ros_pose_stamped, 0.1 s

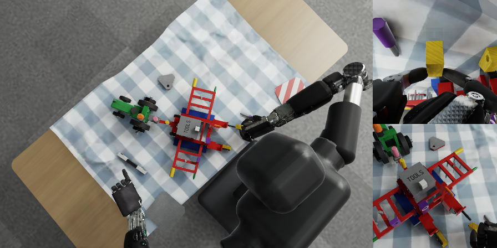R 208 -113 43, 55 28 -79, -40 91 4, 16, tips 17 30 144, 0 73 138, -2 40 81, -17 39 79, -33 39 78. L 382 325 144, 64 -29 -71, 56 -45 69, 43, tips 6 20 147, 21 85 138, 14 40 79, 28 40 75, 44 41 72. Camera 292 112 1104, 7 -7 -99, -70 -72 0
right_pose: {position: {x: 0.2079, y: -0.1133, z: 0.0433}, orientation: {x: -0.189, y: 0.926, z: 0.086, w: 0.315}}
right_gripper: {position: 0.0163}
right_thumb: {thumb_x: 0.0174, thumb_y: 0.0300, thumb_z: 0.1439}
right_index: {index_x: 0.0000, index_y: 0.0728, index_z: 0.1378}
right_middle: {middle_x: -0.0021, middle_y: 0.0399, middle_z: 0.0813}
right_ring: {ring_x: -0.0167, ring_y: 0.0389, ring_z: 0.0792}
right_little: {little_x: -0.0331, little_y: 0.0393, little_z: 0.0784}
left_pose: {position: {x: 0.3818, y: 0.3252, z: 0.1439}, orientation: {x: 0.819, y: 0.430, z: 0.232, w: 0.301}}
left_gripper: {position: 0.0429}
left_thumb: {thumb_x: 0.0064, thumb_y: 0.0199, thumb_z: 0.1469}
left_index: {index_x: 0.0215, index_y: 0.0853, index_z: 0.1376}
left_middle: {middle_x: 0.0137, middle_y: 0.0404, middle_z: 0.0790}
left_ring: {ring_x: 0.0280, ring_y: 0.0398, ring_z: 0.0752}
left_little: {little_x: 0.0442, little_y: 0.0405, little_z: 0.0720}

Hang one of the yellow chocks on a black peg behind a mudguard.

right_pose: {position: {x: 0.2059, y: -0.1198, z: 0.0522}, orientation: {x: -0.127, y: 0.948, z: 0.080, w: 0.281}}
right_gripper: {position: 0.0000}
left_pose: {position: {x: 0.3817, y: 0.3249, z: 0.1438}, orientation: {x: 0.819, y: 0.430, z: 0.232, w: 0.300}}
left_gripper: {position: 0.0478}
left_thumb: {thumb_x: 0.0064, thumb_y: 0.0201, thumb_z: 0.1469}
left_index: {index_x: 0.0214, index_y: 0.0846, index_z: 0.1375}
